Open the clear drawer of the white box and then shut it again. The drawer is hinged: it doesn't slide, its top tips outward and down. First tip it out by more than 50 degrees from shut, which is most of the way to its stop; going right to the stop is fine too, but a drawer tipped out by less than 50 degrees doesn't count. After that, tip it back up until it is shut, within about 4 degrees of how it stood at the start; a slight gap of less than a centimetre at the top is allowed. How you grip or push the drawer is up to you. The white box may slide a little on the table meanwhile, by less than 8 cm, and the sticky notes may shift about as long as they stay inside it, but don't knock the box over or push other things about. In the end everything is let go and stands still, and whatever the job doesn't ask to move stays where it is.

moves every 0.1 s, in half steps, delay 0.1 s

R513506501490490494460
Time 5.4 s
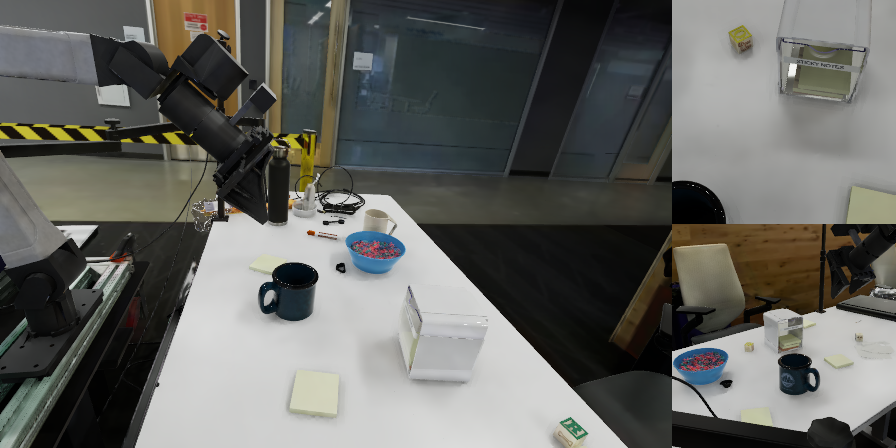C524 R478553381574566514518500402074

R527510502479478488460
R546520501471470486464
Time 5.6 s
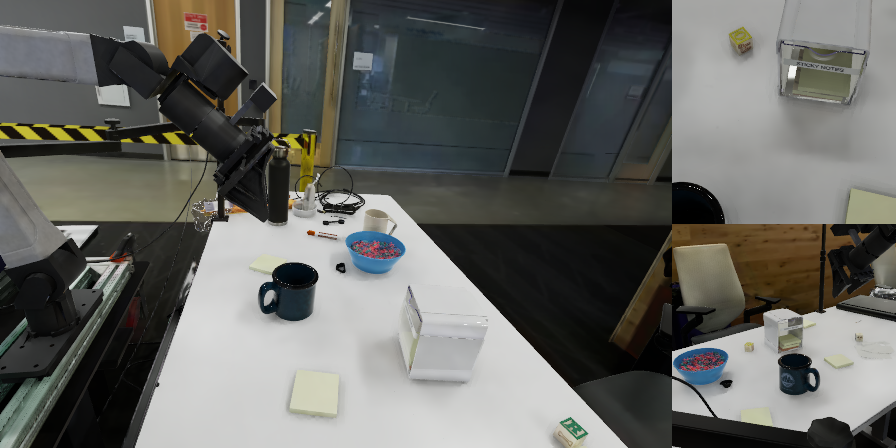C524 R479553380575565514520498402050

R557534501465464485486
R571548501461462487507
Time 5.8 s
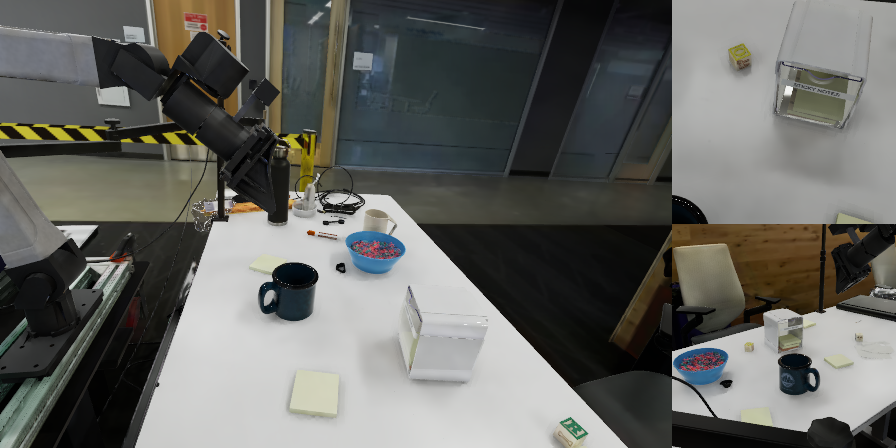C524 R482552380578561514525491404022

R577552503461460487500
R585550505462460485500
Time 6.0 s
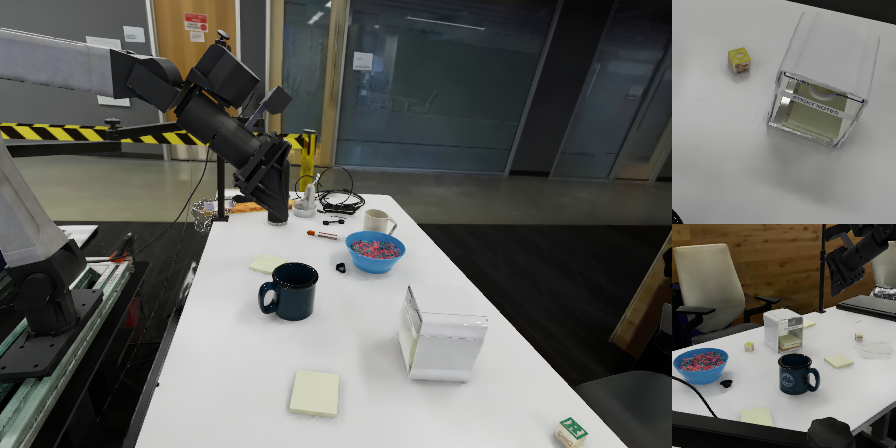C524 R489556380578560516535479409026

R589548505463458484500
R564538505473468487500
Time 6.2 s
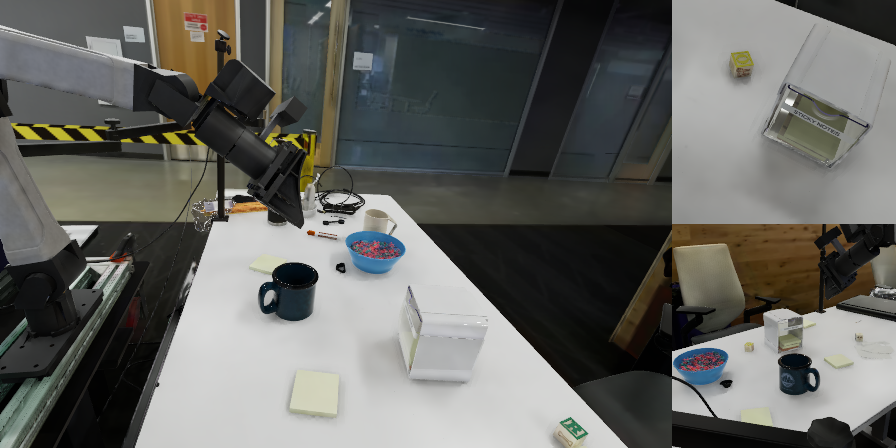C524 R494558381578559518541472413026

R566538501473470487500
R570536499471470486500
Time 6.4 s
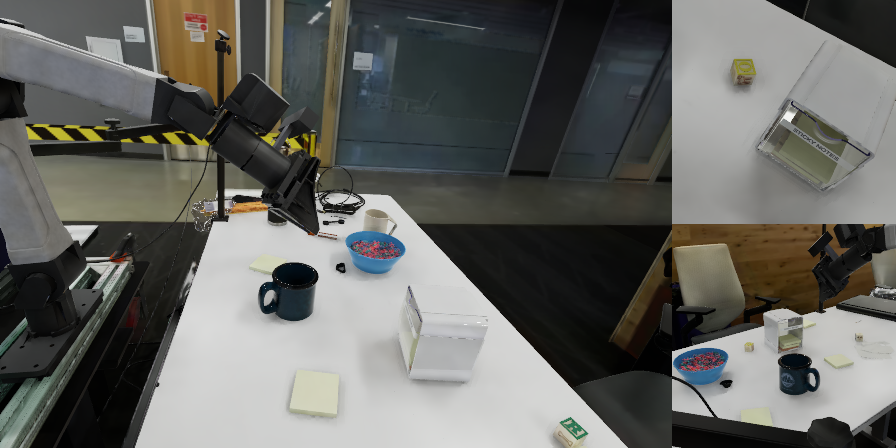C524 R499560382579558521547465419026

R563536499475474488500
R570542499474472490500
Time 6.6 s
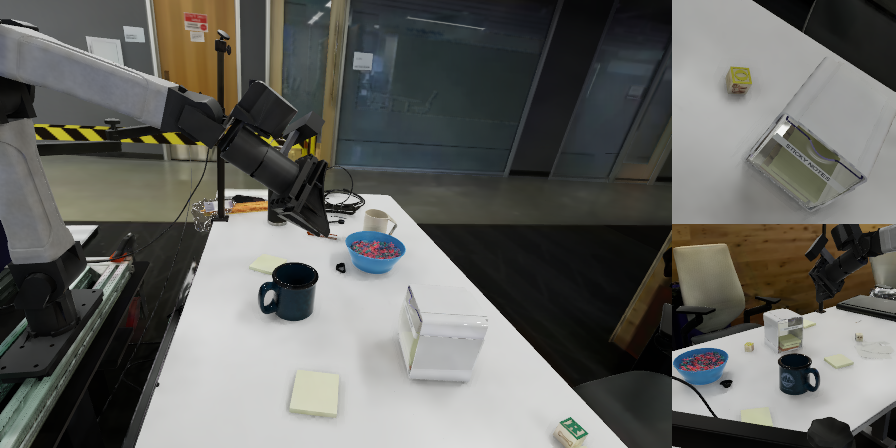C524 R504563382579557523551459425026

R578532501473470487500
R572522500476474486500
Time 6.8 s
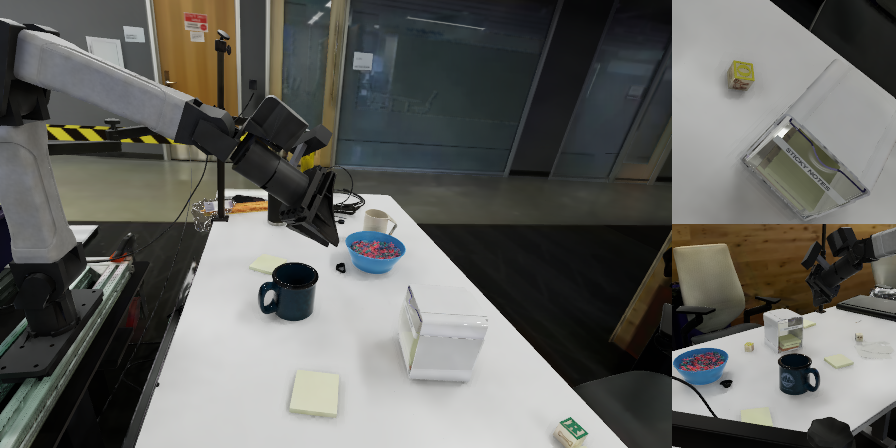C524 R508566382579557524555454431026

R576524500475472483500
R578526501473470482500
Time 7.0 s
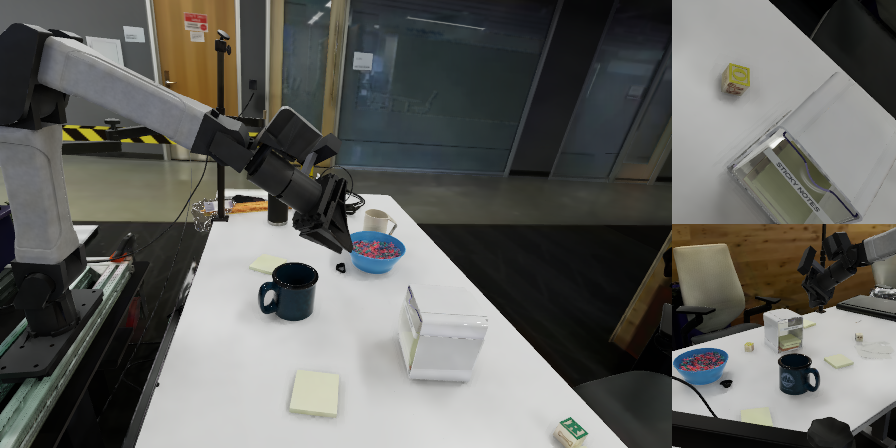C524 R514569382578556526558448437026

R571520501477474484500
R573526501474472485500
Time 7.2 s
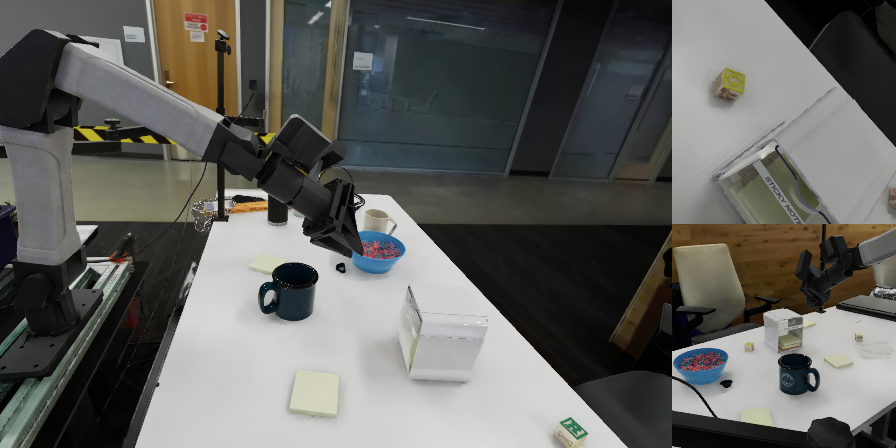C524 R519570382579555528560442444026

R578528501470468483500
R564522500476474486500
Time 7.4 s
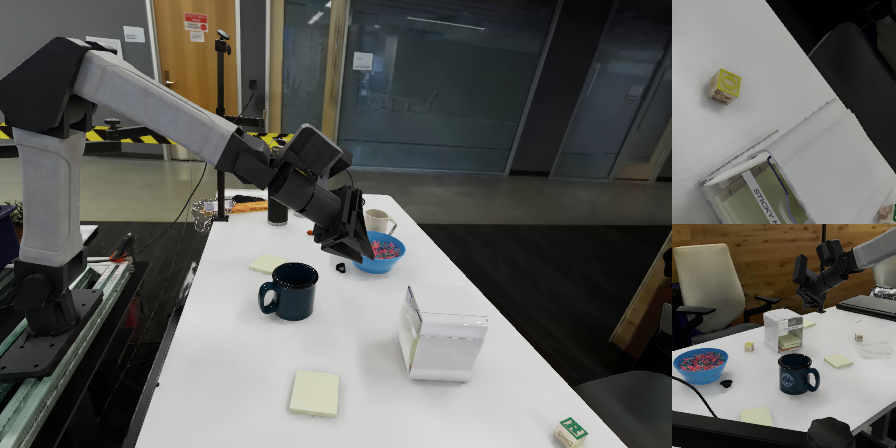C524 R526572383579554531561436454026

R563530499475472488500
R556530500475472488500
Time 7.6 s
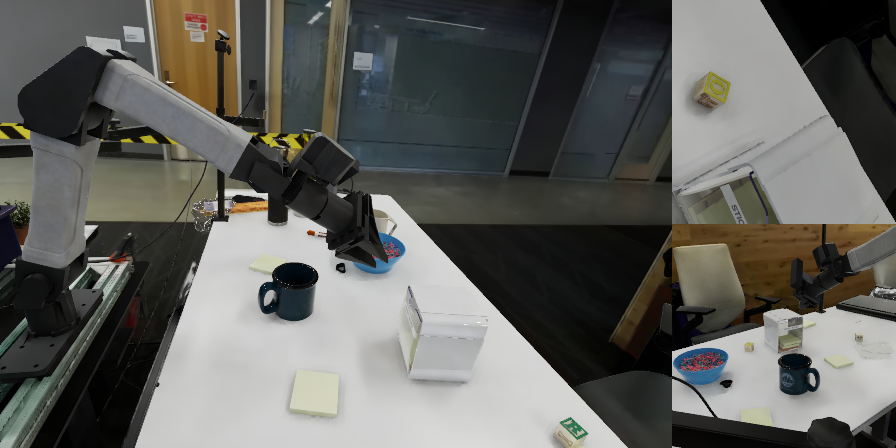C524 R530574383579553532562433460026

R553526500477474487500
R547528499476474489500
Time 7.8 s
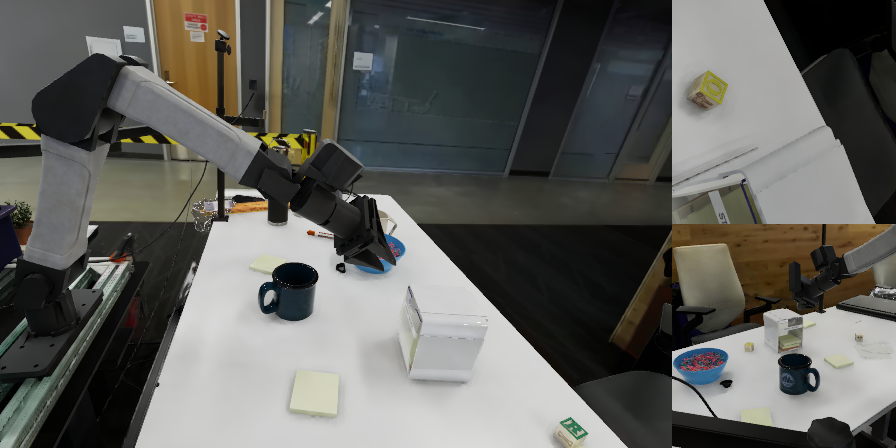C524 R534575383578552534562428467026

R540528498478476490500
R539524500480478491500
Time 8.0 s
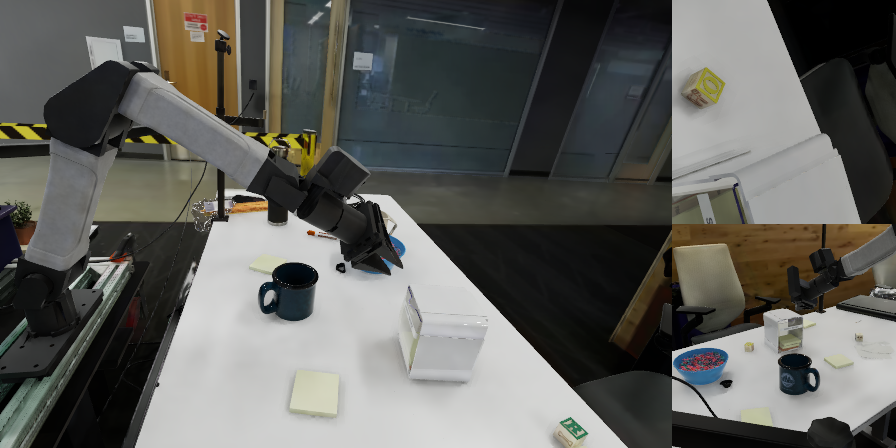C524 R538576383578552536561424477026

R533524498482480492500
R522522499486486497500
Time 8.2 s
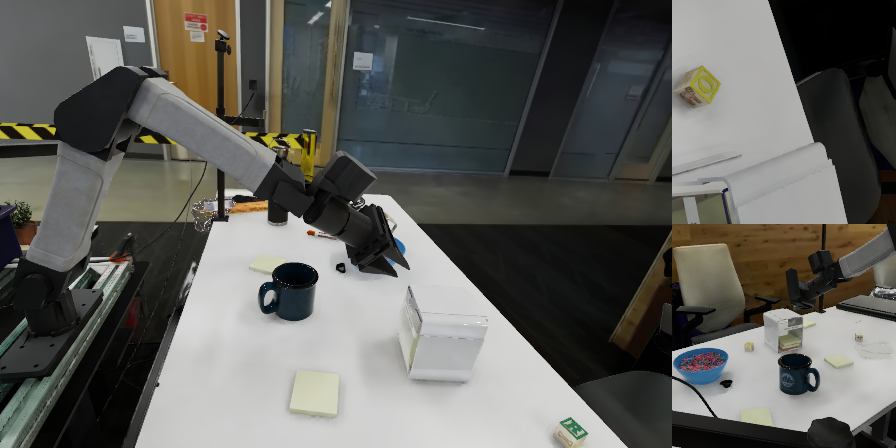C524 R540577383577551538560422483026

R517524498488486498500
R518524497486486497500
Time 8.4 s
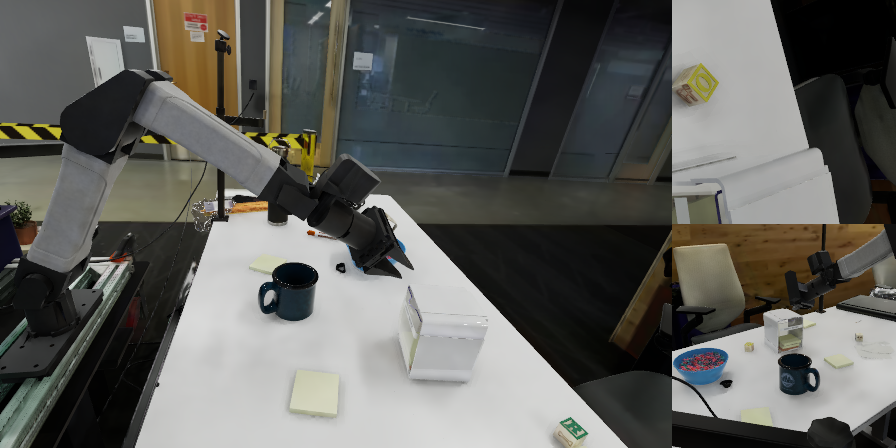C524 R541577383577551538559421486026

R521530496486484497500
R519534495484484496500
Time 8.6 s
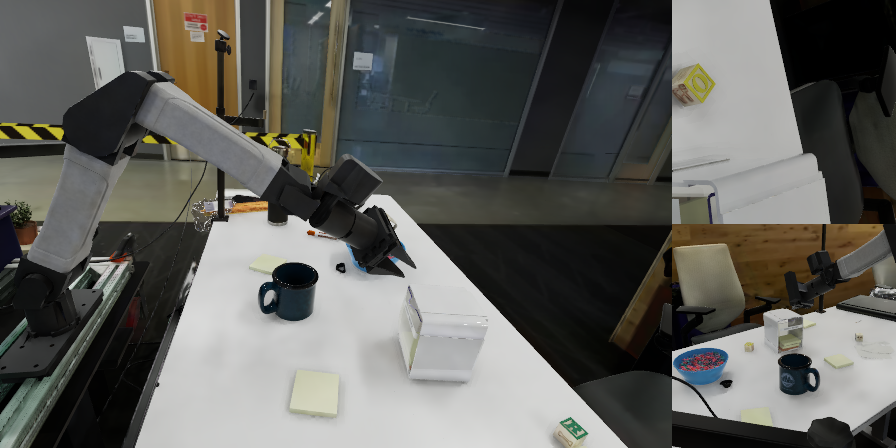C524 R543577384577550539558419490026

R518534497486484497500
R514528496489488499500
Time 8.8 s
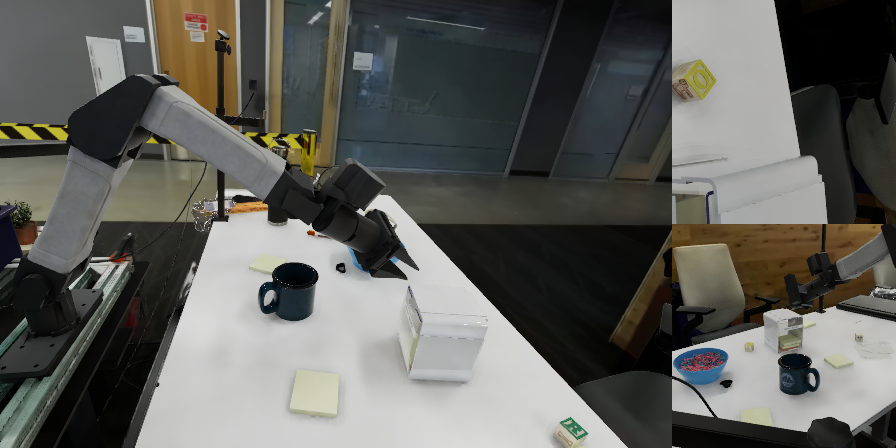C524 R544578383576551540557418495026

R511522497493492500500
R506518497495494501500
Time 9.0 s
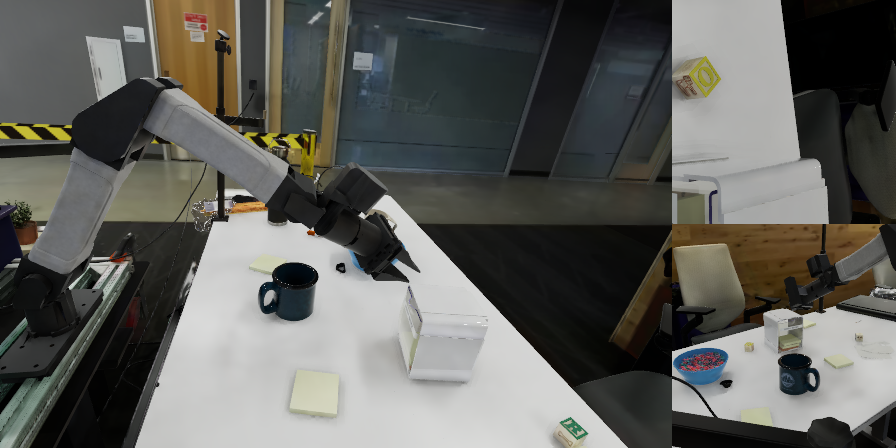C524 R545578384576551541556417498026

R505522496
R500528496
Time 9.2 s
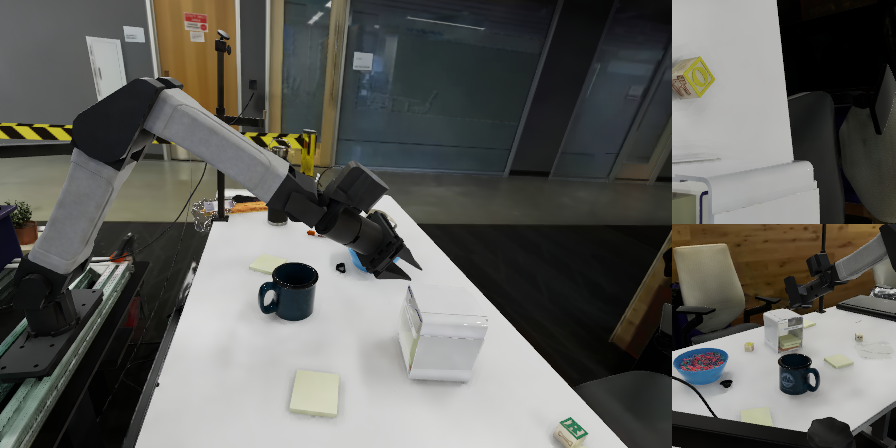C524 R545577384576550542555416500026

R500530496499498506500
R499528495499500506500
